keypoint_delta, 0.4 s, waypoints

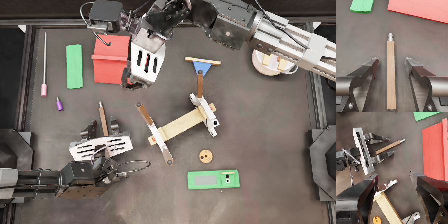R -91 496 180, -54 81 -24, 8 34 94, 49. L -189 687 114, -16 71 69, 98 1 22, 41. Camera 705, -1 98 20, 100 1 0

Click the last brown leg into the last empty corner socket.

R500500500500499496501502504 L499501503503500501495500497
